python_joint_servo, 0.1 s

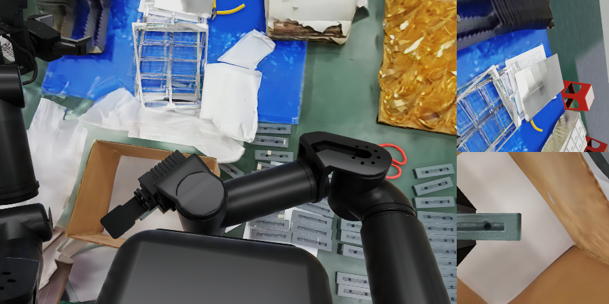R joints -58 -3 98 -117 16 64 71, 196 164 157, -11 25 -96, 66 74 11, 28. L joints -16 29 13 -97 -5 54 -53, 565 422 231, 74 -32 -59, -39 -92 0, 107. Camera 166 -3 876, 22 3 -98, 13 -99 0
right.servo_j([-1.018, -0.059, 1.706, -2.050, 0.280, 1.120, 1.231])
right.gripper.move(0.028)
left.servo_j([-0.284, 0.512, 0.229, -1.685, -0.092, 0.939, -0.931])
left.gripper.move(0.107)

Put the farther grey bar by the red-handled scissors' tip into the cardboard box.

right.servo_j([-0.942, -0.061, 1.759, -1.946, 0.296, 1.051, 1.143])
right.gripper.move(0.014)
